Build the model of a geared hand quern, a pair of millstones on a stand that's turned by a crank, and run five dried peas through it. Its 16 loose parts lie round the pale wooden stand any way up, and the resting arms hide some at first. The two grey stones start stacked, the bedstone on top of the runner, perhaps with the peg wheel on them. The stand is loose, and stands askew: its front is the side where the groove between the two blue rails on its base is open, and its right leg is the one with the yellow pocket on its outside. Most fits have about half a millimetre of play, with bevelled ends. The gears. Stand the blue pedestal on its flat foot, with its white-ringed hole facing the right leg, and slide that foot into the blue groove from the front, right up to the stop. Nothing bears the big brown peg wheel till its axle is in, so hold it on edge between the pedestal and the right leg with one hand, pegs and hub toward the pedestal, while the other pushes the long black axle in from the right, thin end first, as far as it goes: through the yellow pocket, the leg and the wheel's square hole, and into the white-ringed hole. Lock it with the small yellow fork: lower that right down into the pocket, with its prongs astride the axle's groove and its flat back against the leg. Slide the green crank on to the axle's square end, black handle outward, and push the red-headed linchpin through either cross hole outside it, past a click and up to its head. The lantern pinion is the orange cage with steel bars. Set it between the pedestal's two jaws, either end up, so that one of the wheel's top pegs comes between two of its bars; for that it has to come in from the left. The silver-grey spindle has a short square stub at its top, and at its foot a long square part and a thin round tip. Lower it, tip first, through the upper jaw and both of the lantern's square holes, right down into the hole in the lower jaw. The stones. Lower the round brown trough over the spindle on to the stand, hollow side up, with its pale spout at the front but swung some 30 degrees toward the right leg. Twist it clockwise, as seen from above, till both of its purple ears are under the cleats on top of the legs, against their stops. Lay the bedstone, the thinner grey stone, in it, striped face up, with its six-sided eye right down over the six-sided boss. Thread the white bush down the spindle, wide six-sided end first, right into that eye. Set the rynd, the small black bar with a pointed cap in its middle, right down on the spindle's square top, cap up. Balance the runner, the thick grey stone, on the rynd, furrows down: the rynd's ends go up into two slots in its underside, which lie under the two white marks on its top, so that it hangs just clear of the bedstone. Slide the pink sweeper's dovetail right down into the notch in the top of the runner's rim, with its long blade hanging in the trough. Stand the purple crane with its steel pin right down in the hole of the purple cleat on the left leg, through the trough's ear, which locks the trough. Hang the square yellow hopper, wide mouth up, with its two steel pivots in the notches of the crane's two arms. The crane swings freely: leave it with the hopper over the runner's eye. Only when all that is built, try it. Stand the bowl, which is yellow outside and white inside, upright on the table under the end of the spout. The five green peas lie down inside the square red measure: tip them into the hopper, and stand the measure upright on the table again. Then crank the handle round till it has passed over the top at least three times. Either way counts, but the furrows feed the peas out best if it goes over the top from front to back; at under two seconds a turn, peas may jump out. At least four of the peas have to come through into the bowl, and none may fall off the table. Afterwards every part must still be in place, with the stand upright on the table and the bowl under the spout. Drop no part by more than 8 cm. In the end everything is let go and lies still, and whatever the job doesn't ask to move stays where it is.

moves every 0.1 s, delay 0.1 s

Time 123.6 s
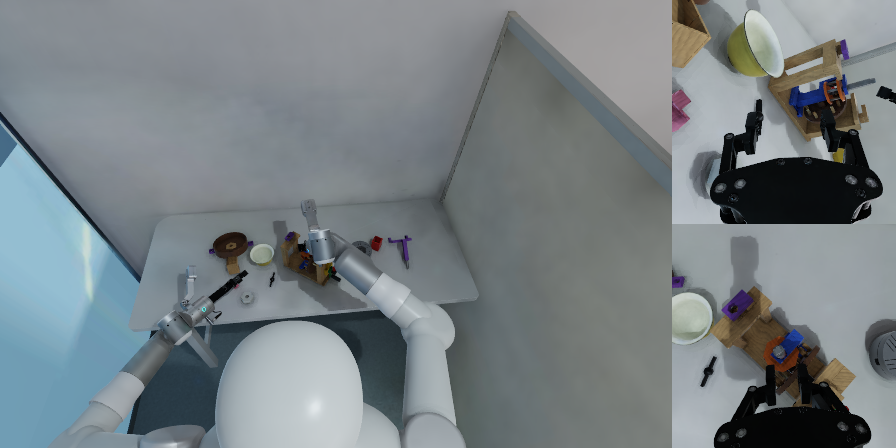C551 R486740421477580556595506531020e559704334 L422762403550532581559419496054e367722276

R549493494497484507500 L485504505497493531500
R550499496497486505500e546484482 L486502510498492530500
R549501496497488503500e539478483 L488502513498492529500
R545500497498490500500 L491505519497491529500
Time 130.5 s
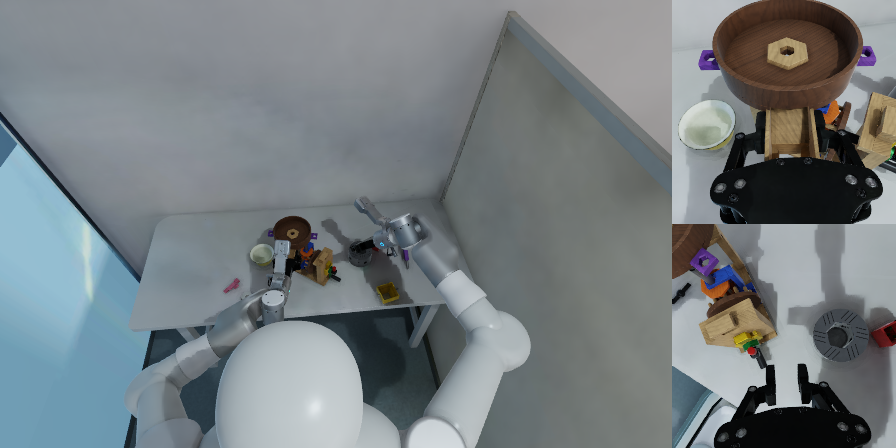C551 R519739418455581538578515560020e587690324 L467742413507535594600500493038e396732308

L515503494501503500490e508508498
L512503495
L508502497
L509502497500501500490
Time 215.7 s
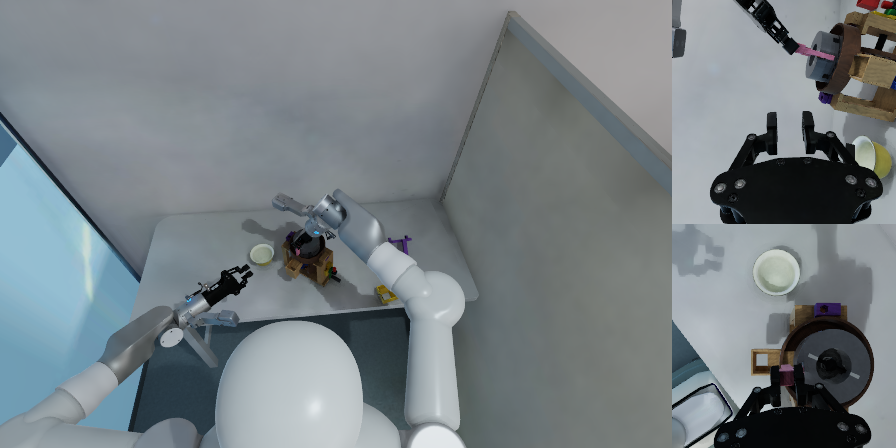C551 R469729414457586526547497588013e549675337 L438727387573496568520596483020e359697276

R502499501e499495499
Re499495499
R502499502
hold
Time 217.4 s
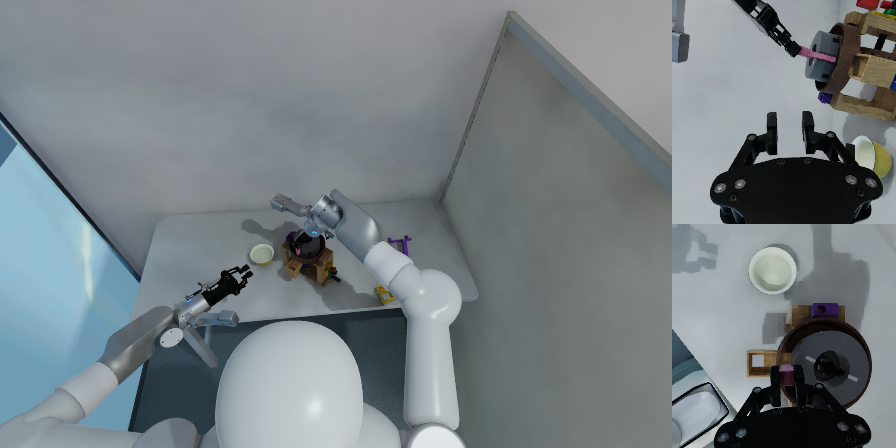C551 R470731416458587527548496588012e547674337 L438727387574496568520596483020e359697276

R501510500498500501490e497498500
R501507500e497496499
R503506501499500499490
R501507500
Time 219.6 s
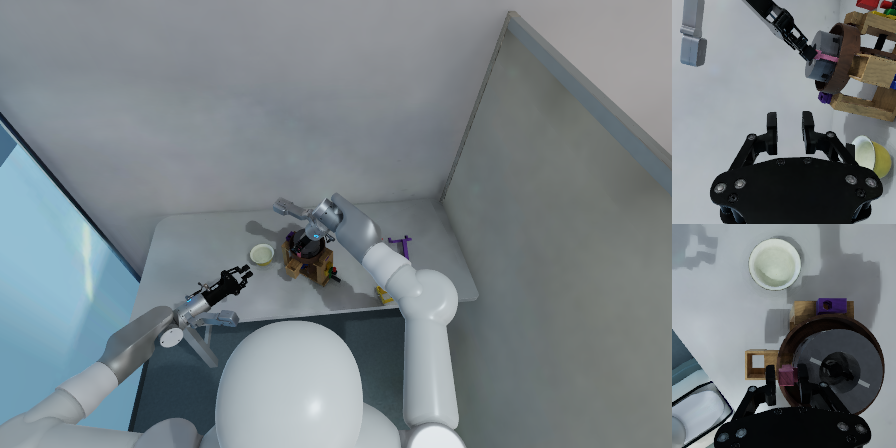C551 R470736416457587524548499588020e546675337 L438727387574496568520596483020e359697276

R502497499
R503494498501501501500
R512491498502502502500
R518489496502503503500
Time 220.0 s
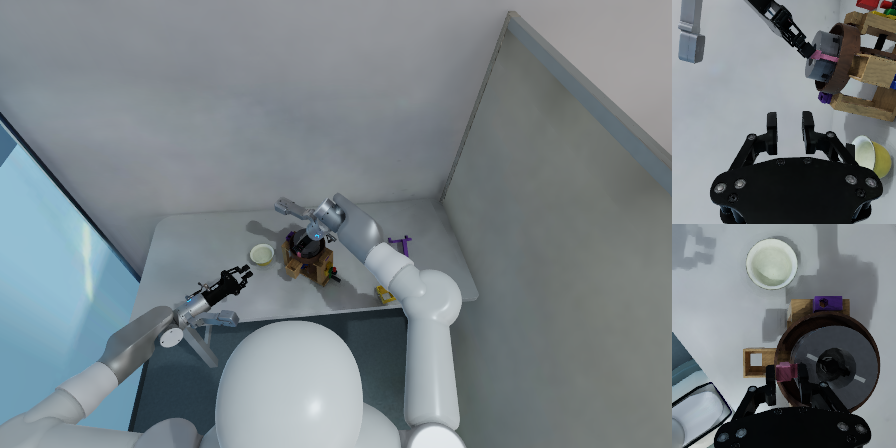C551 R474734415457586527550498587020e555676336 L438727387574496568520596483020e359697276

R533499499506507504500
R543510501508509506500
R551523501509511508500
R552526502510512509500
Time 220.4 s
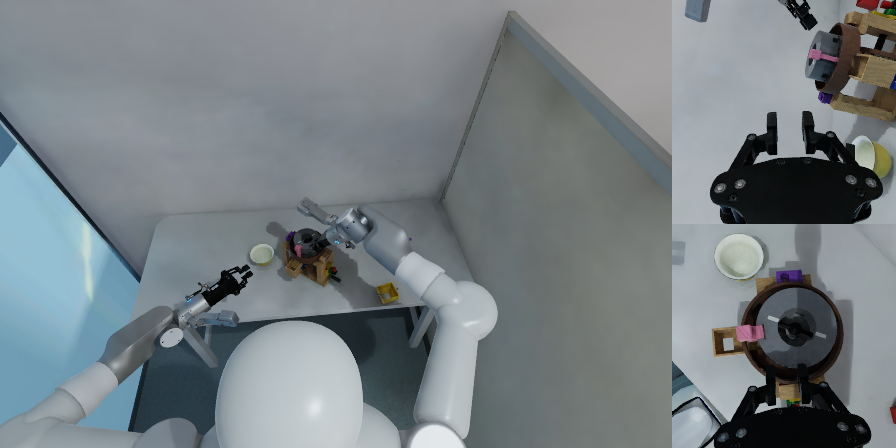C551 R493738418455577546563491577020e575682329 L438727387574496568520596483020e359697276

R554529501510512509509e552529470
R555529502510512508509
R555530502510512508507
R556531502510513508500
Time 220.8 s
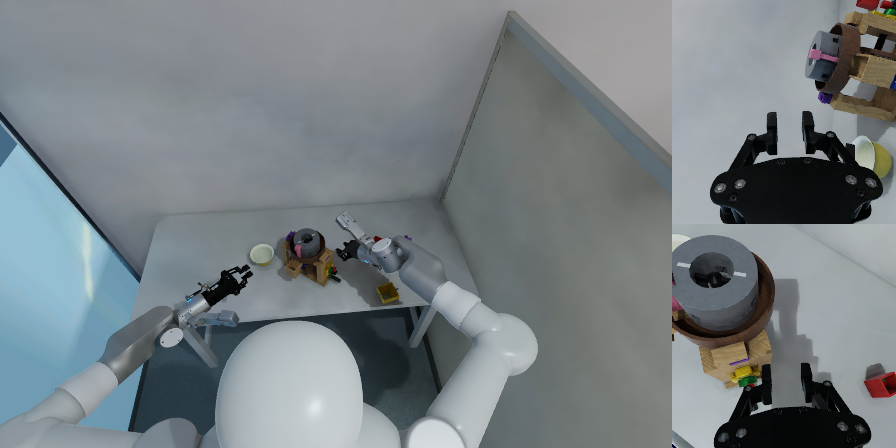C551 R516747422456561566578489562028e593693318 L438727387574496568520596483020e359697276

R556532502510513508500
R556532502510513507500
R557532502509513507500
R557532502509512508500e510524477
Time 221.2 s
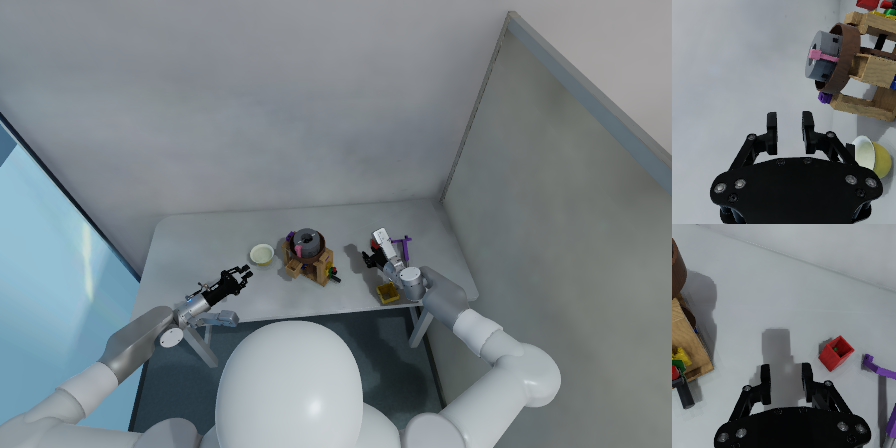C551 R539758425464544582589491544029e602701307 L438727387574496568520596483020e359697276

R559532503510513508500e506526481
R559533503510514508500
R556531503509513507500
R553529504509512506500
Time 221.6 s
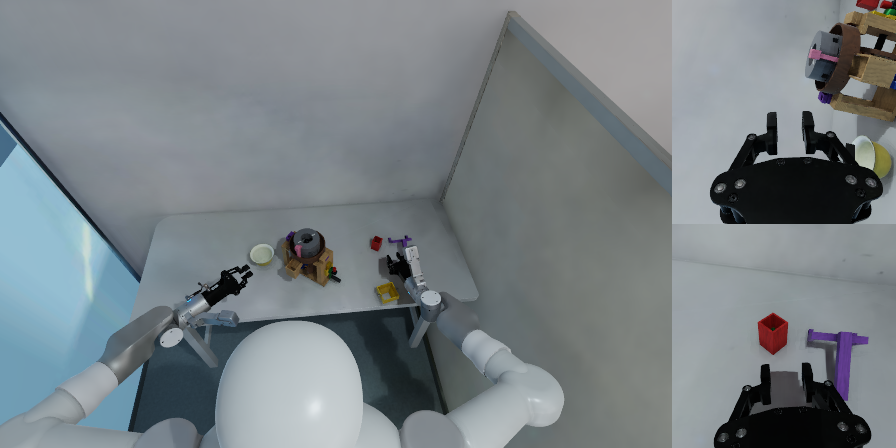C551 R564768427477526594597496525029e603710302 L438727387574496568520596483020e359697276

R536522503507508504500
R524517501504505503500
R510507501502502502500
R502504500
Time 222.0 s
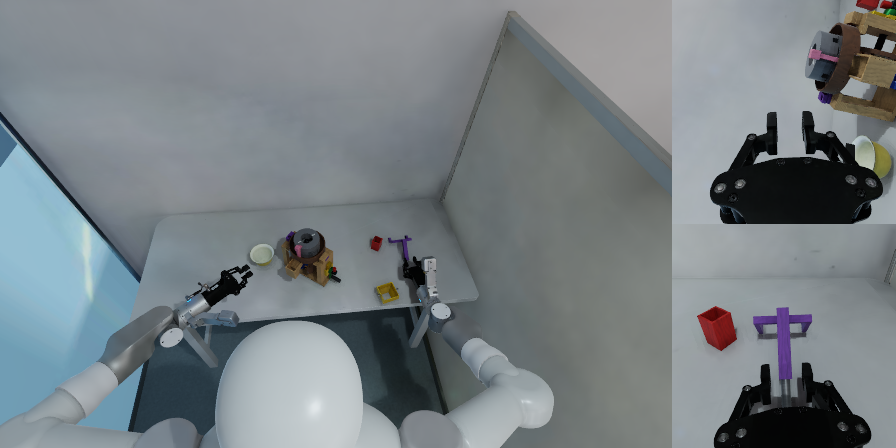C551 R572773428483520596598499518029e601714302 L438727387574496568520596483020e359697276

R498501500
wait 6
R499501504
R498502507
R497503512499501500500
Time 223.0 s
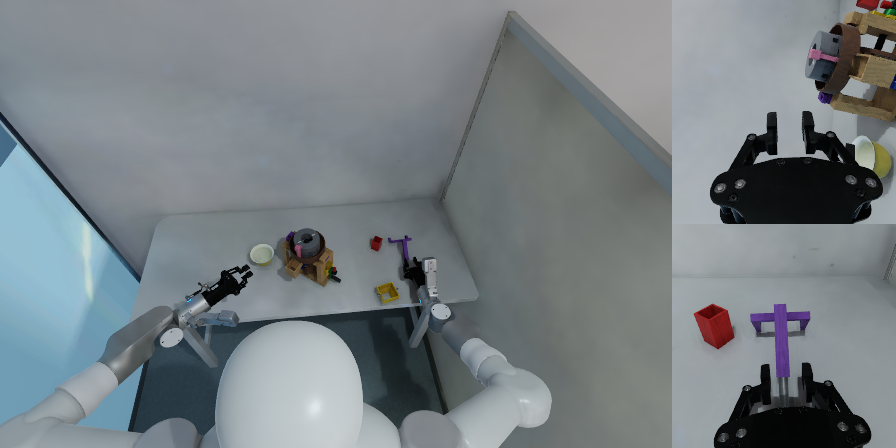C551 R571775430482520596598499518029e599716304 L438727387574496568520596483020e359697276

R497504516
R496502516
R498502514
R500500510
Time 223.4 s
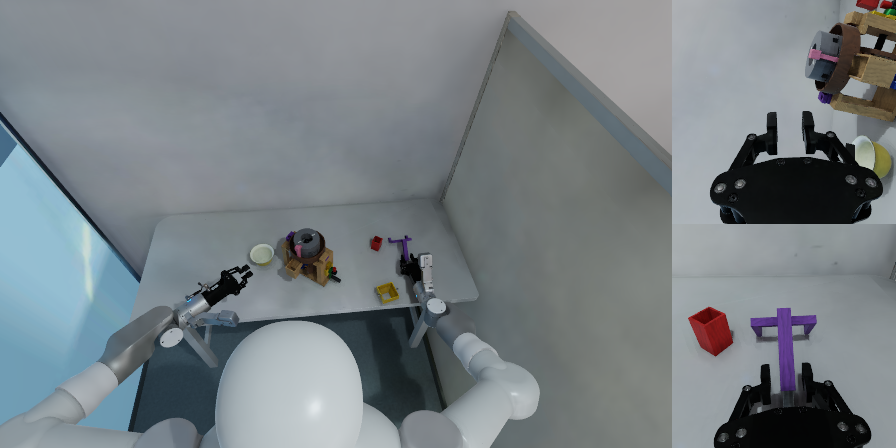C551 R570776435483521596598499518029e596717307 L438727387574496568520596483020e359697276

R500499506
R500499503500500500471
R500500501500500500471
R501499501500500500482
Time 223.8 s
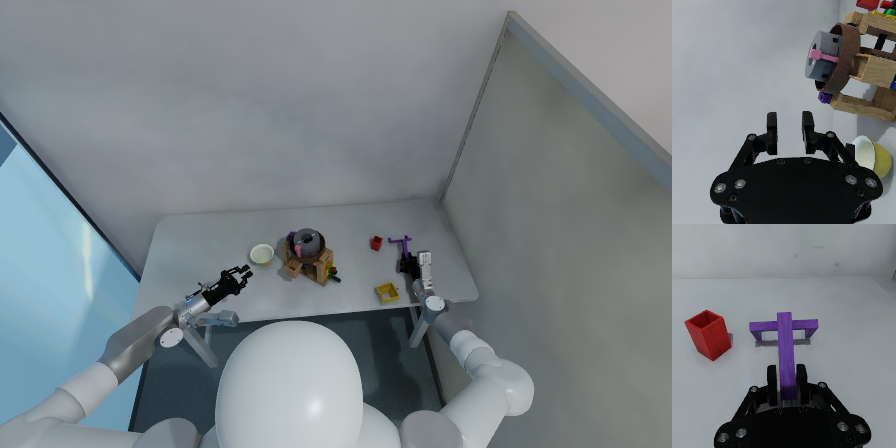C551 R570776436483521596598499518014e595718308 L438727387574496568520596483020e359697276

R501499501500500500487
R501499501500501500487
R500499501500500500487
R499496500
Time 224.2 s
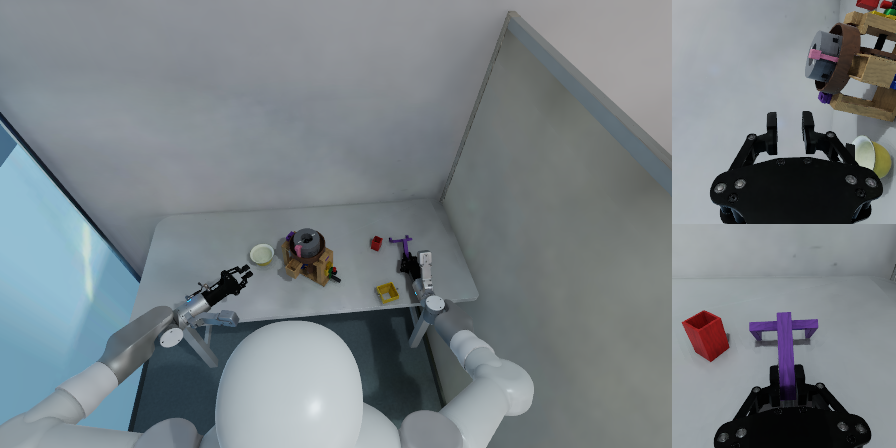C551 R570776436483521596598499518014e595717308 L438727387574496568520596483020e359697276

R499493500
R501484500
R501477500
R501476501
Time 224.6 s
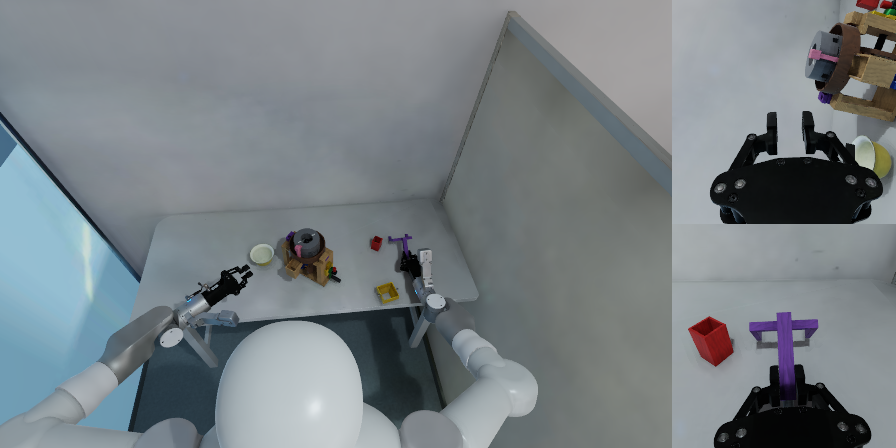C551 R570771436483521596598499518014e597716307 L438727387574496568520596483020e359697276

R500481501
R500490500
R501496500
hold
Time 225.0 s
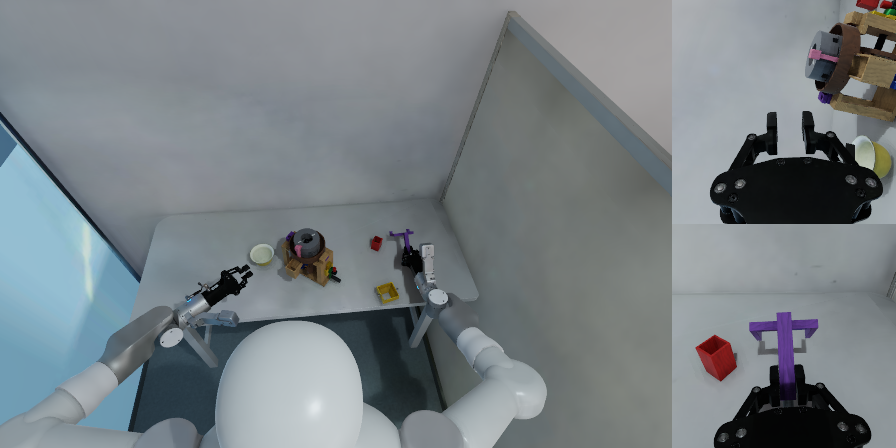C551 R570766437482521596598500518014e599713306 L438727387574496568520596483020e359697276

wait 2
R496494496502502496490 L507496500499499503500
R490489492504503492490 L514493501498498506500
R475479484508503487490 L528483501497497512506
R467472478511504481490 L538477502495495517506
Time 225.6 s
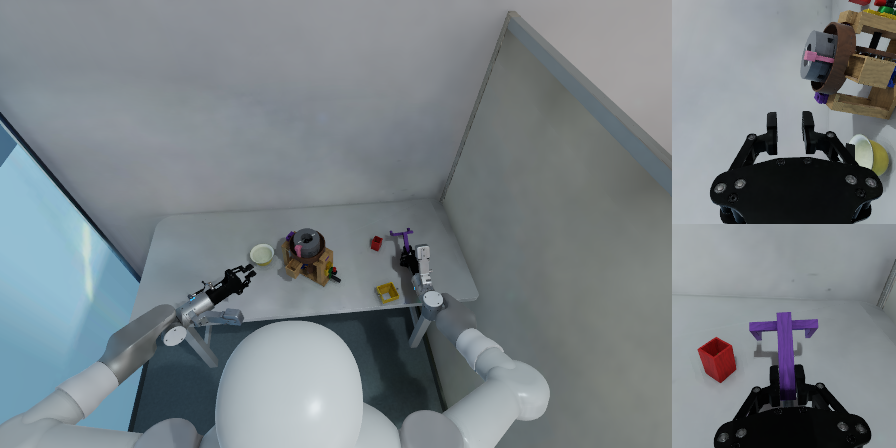C551 R567761433490516598598486512014e600712306 L443727388570508571510597479021e359696278

R457468475512504479490 L548468501495494519500
R454468474512505478490 L554466501495494521500
R451467475513505478490 L558465500495495521500
R449468475513505479490 L559464500495495521500
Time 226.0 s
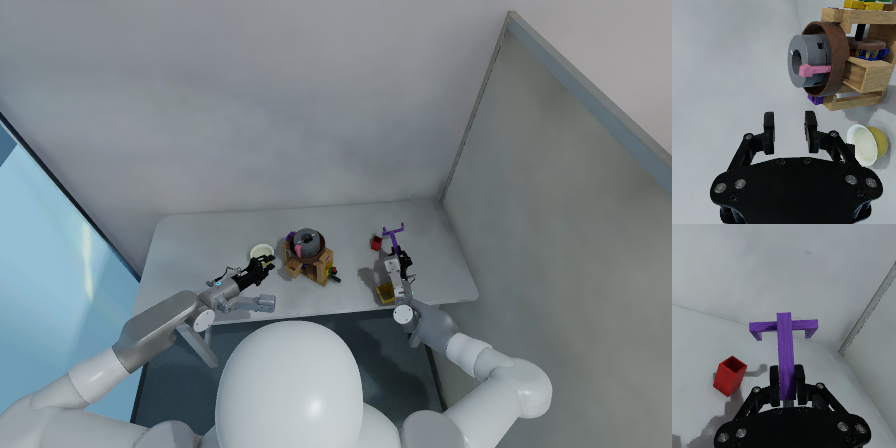C551 R548745421503494600586449494014e597712308 L463716391551541576480591464025e367690294

R449469476513506479490e481517514 L556466499495496520500
R449469477513506478490e478522513 L553467500496497518500
R451472477513506478490 L538476501497497514500e546470543
R451472477513507477490 L527483500499499509500e534479526
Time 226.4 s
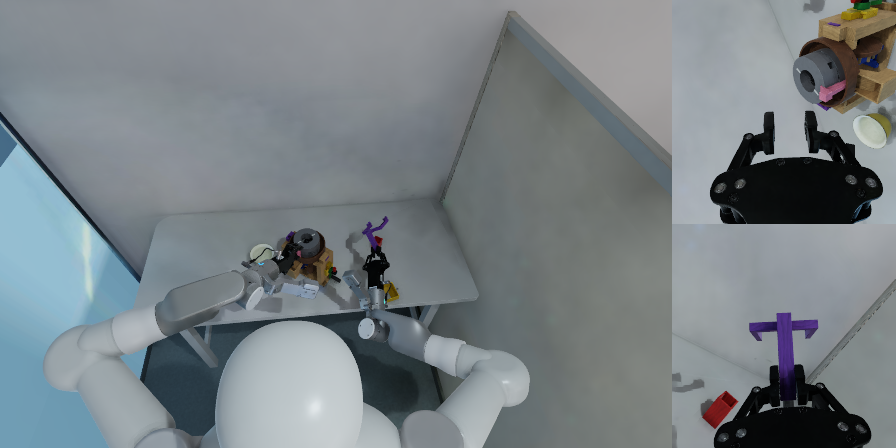C551 R531732413507473596566429476014e590718313 L479707392536556575463582456025e379681313

R451472478513507476490e471528507 L514492500499499504500
R452473479514507476490e472533500 L505497500
R460479481513509476490
R460479482513509475490
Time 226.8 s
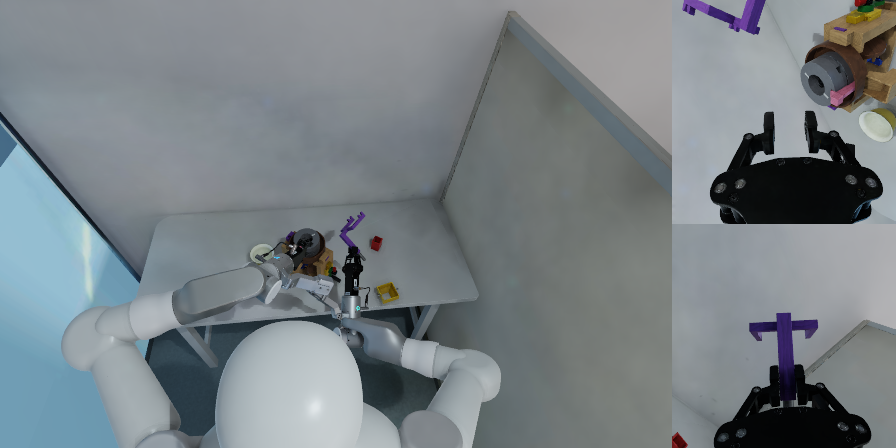C551 R511719403503451587533418453014e579726316 L482705392533558574460580456025e386677318

R464481485512508475490
R467484486511507476490
R474486489511506479490e490501505
R478490491509506481490e494510496
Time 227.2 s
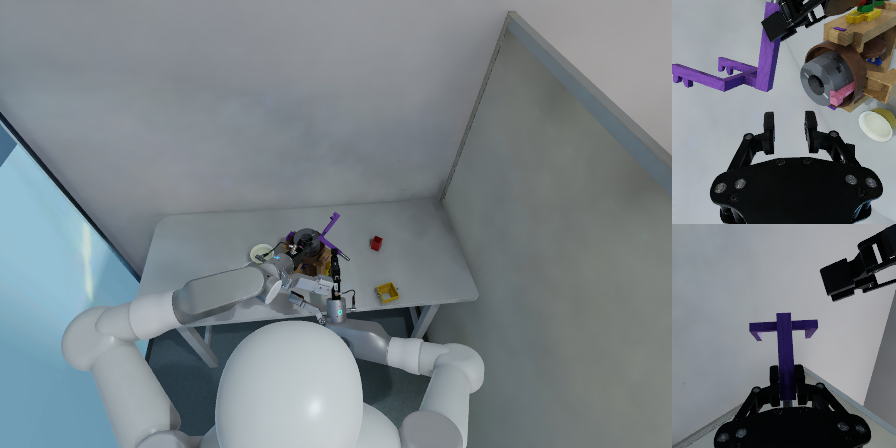C551 R497710396490434575497425433014e572730317 L482705392533558574460580455025e386677318

R487497494506506483490
R491499495506507484490e498529474
R493500496506507484490e499521480
R495502497505507484490e501513486
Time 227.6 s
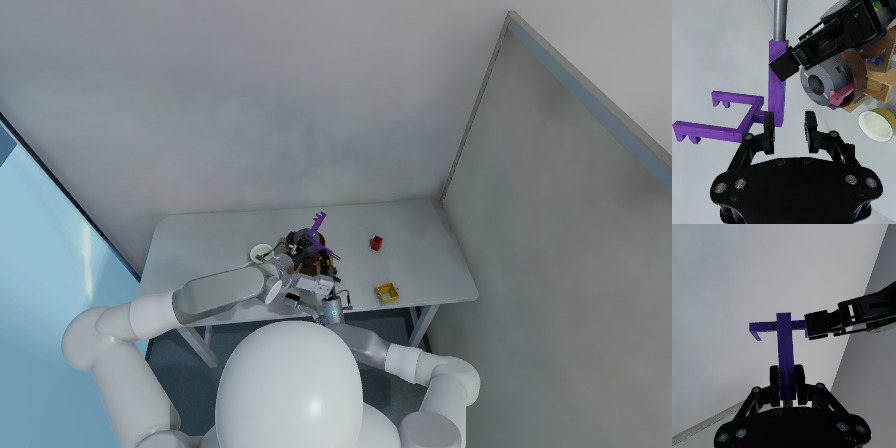C551 R492708393482430569479434428014e572735313 L482705392533558574460580455025e386677318

R497503499504505487490
R498504500503504490490
R498501499502502494490e502501497
R501502500
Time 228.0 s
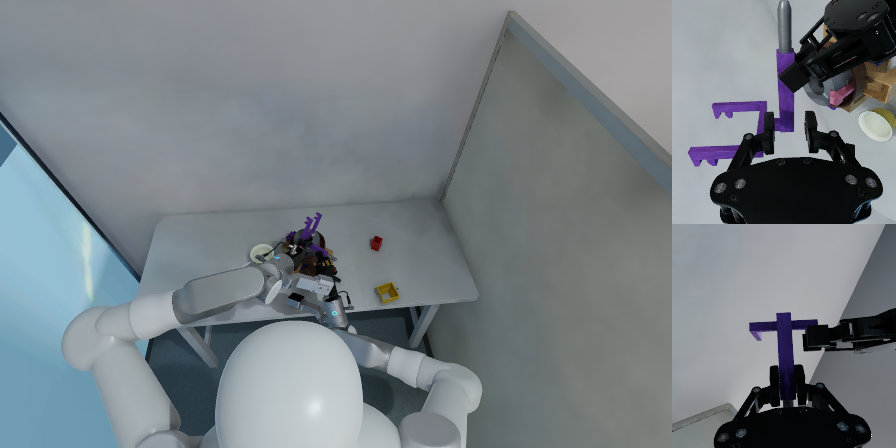C551 R491708393476429566466442426014e573737311 L482705392533558574460580455025e386677318

R501502501
hold
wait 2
L501501503
L502503506500500499500
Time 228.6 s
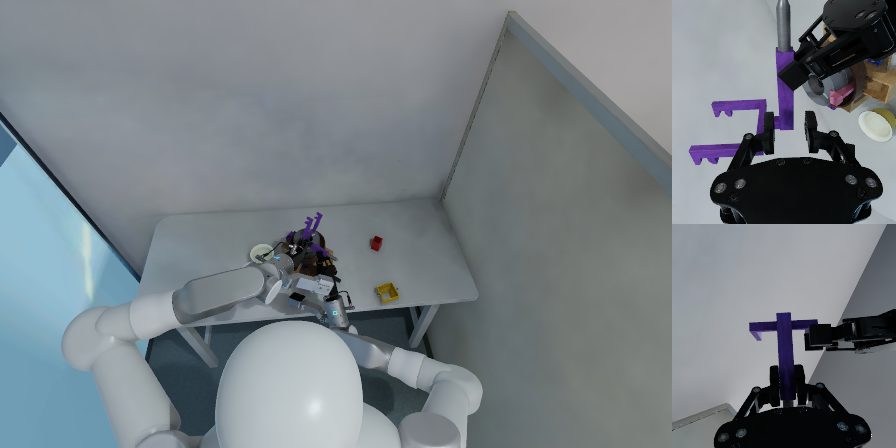C551 R491709393475430567466442426014e573737311 L482705393533558575461580455025e386677319

L503505508
L504507509
L504506508
L503504505
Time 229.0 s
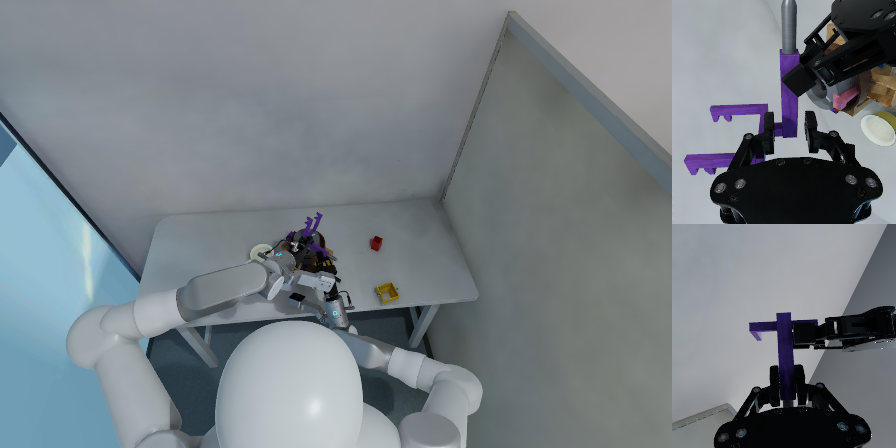C551 R491709393475430567466442426014e573737311 L483707396533558574461580455025e387678320

L502503504
L503503505
L503504506
L502503504
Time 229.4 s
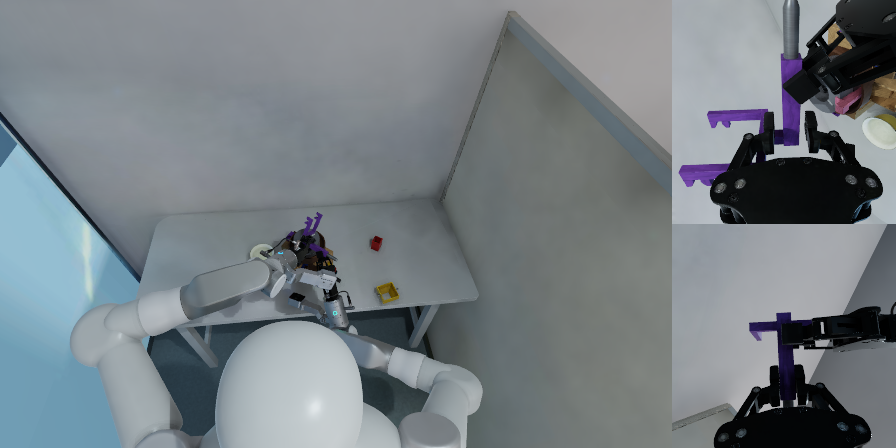C551 R491709393475430567466442426014e573737311 L484708398533558574461580455025e388679321

L501502502
L502502502
L502502502501501499475
L501501500501501499475
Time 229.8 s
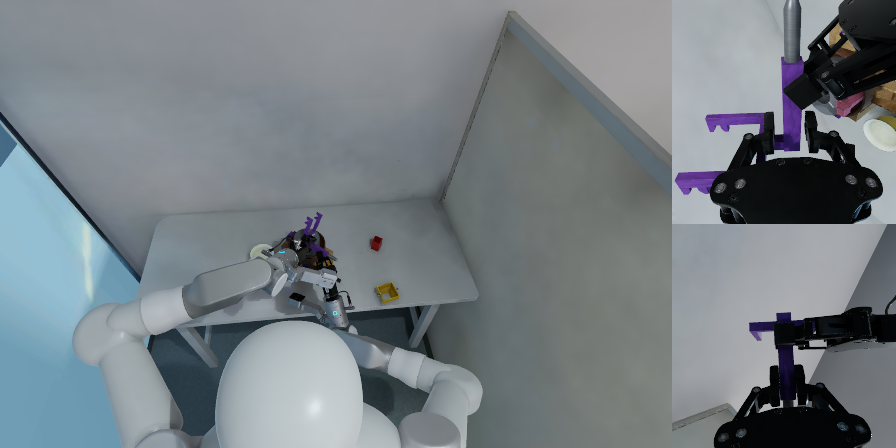C551 R491709393475430567466442426014e573737311 L485709398534557575461581455015e389679321

L499500500500500500486
L500499500500500500488
L500499500500500500488
L500499500500500500488
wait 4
R500501500500500500514
R500501500500500500508
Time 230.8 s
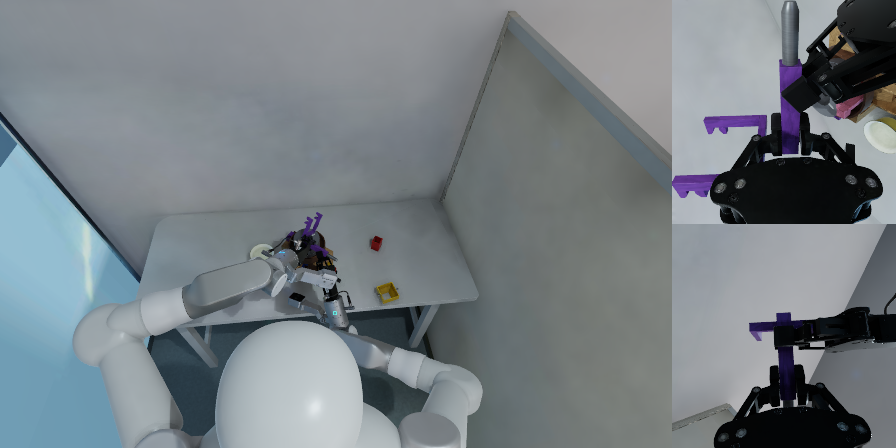C551 R491709393475430567466442426015e573737310 L485709398534557574461581455013e388680321

R500501500500500500506
hold
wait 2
R501502498
R501504496
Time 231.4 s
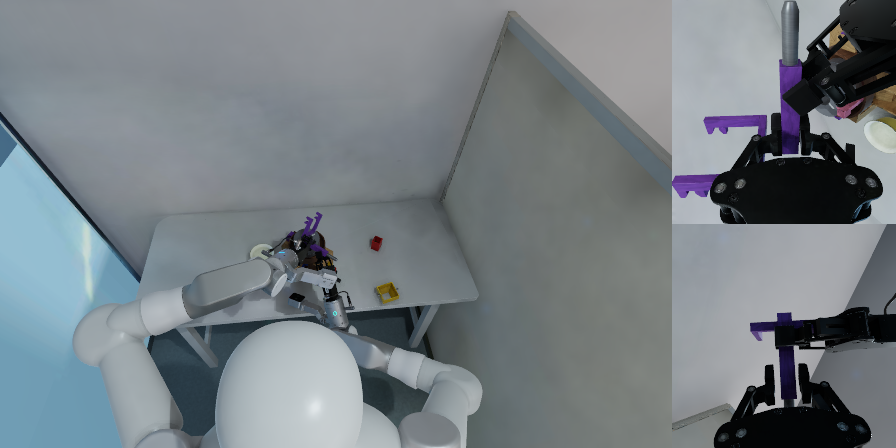C551 R491710392475430567466442426022e573739309 L485709398534557574461581455013e388680321

R505511490499499500500
R509517485e506517473
R519526485494494499500e519516461 L499501501503501504490
R530532488490489499500 L497502503506503507490
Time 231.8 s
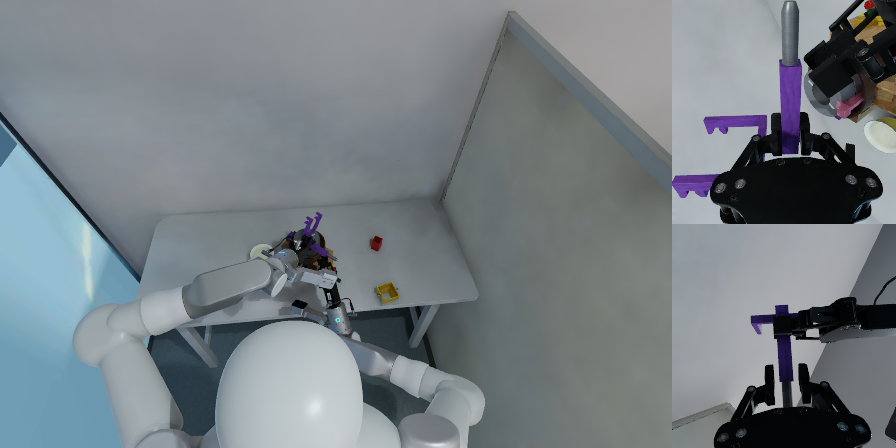C551 R494716388471432568469440426022e579739302 L484709399533556576460581457013e388679321

R543531495487484497500 L493504508512507514490
R547529501484480495500 L487503515518509519490
R551525505484478494500 L482502522520510521490
R550522507484477495500 L479501527521511521490
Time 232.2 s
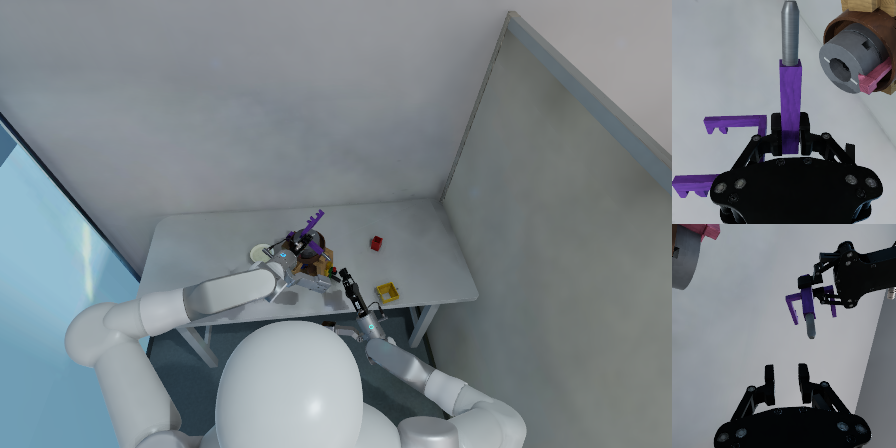C551 R514731388444453568489423437022e597730290 L479708406531543585432573488013e386676318

R552522510483478495500 L475502533522512520490
R553521511484478494500 L473503535522512520490
R550520511485479494500 L472506536522511519490
R548520511486481495500 L474508537522511519490
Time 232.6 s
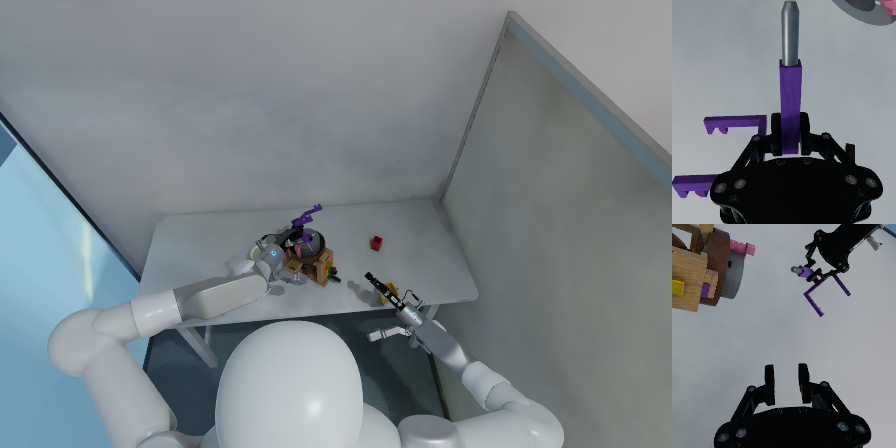C551 R534740391420473553501410456022e604719290 L470708421539522590415547525013e383676316

R535514509490487496500 L475516537522510519490
R523509508493492497500 L477522536523510518490
R510504503497496499500 L484535531521509516490e510525512
R504501502e498505500 L488545527518508515490e516532515
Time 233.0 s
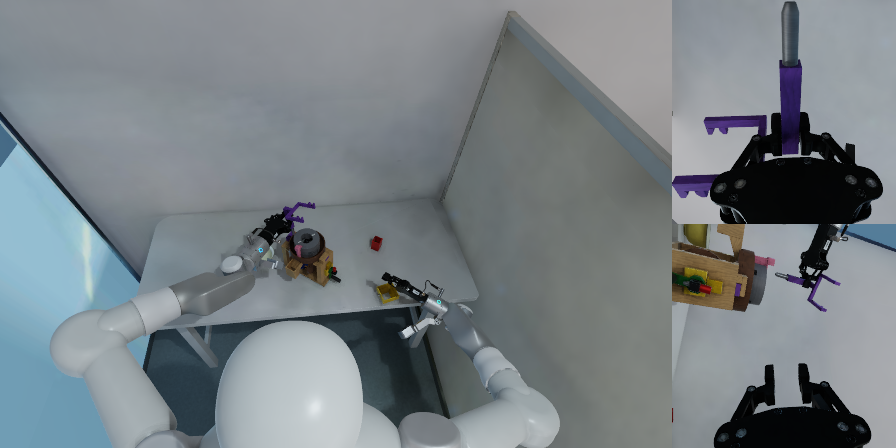C551 R542743394414480546502407464022e604718294 L463715435549503587413511548013e385682318

Re499505497 L495543517511506510490
L498533510506503505490
L502517503503501502490
L500508500
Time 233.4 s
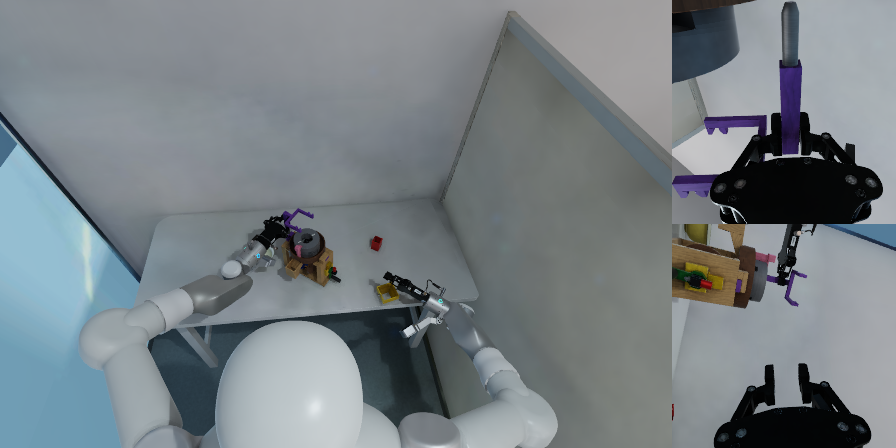C551 R542744394414480547502407464022e603719294 L462726438552500585415500552013e389689322

hold
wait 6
L499501500
L499503500
L500506501
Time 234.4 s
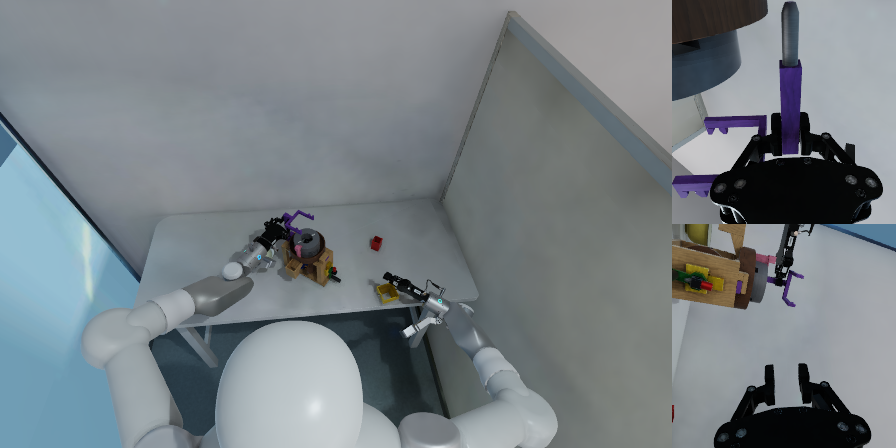C551 R542743394414480546502407464022e603719294 L462726438552499585415500552013e389690322

L500509501
L501511500
L501512500
L501512500
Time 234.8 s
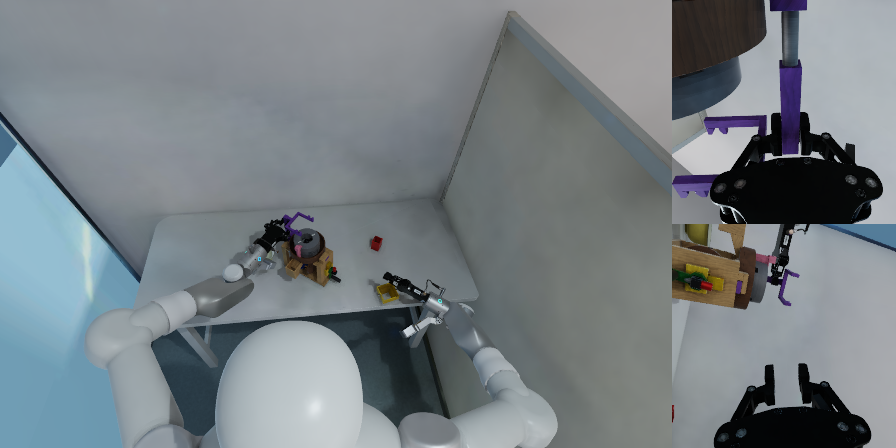C551 R542743394414480546502407464022e603719294 L462729438552499585415500552014e390691323

L500513500
L500509500
L499508500
L500510500
